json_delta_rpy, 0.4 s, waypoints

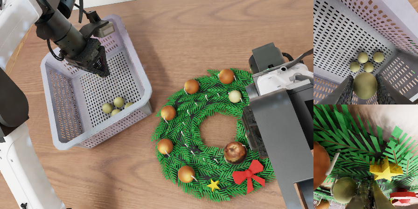R 264 -78 31, -5 39 -92, -92 -37 -10, 0. L 404 295 130, -7 -13 -99, -35 -93 14, 27. Camera -2 -201 699, 43 44 -79, 21 -90 -39

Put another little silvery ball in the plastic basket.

{"right": {"position": {"x": -6.6, "y": -9.4, "z": -12.8}, "rotation": {"roll": -3.1, "pitch": 1.1, "yaw": 0.0}}, "left": {"position": {"x": -3.4, "y": 31.1, "z": -67.9}, "rotation": {"roll": 2.3, "pitch": 2.8, "yaw": 15.0}, "grip": 0.23}}
